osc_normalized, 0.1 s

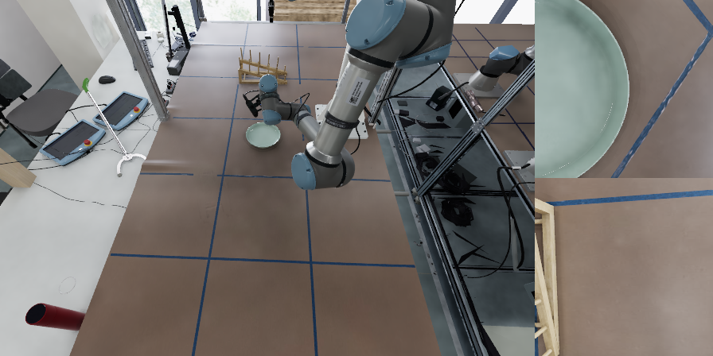R 392 -651 252, -2 14 -99, -2 -99 -14, 32. L 407 40 97, 5 -46 -89, 56 -72 41, 26. Camera 369 1106 1013, 2 -57 -82, -100 -3 0

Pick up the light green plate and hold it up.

[-0.020, 0.144, 0.042, 0.023, -0.008, 0.007, 0.26, 0.010, 0.176, -0.038, 0.018, -0.063, -0.155, 0.41]
